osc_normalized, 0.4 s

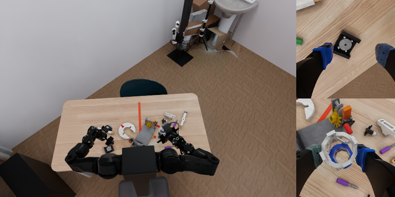R 238 -158 197, 63 34 -70, 48 -88 1, 48. L 235 220 116, 0 -25 -97, -63 -76 20, 66. Camera -162 -38 1334, 50 -3 -86, -8 -100 -1

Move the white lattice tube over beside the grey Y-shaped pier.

[-0.122, 0.116, -0.215, -0.006, 0.015, 0.032, 0.93, 0.144, 0.008, 0.183, -0.171, -0.031, 0.139, -0.39]
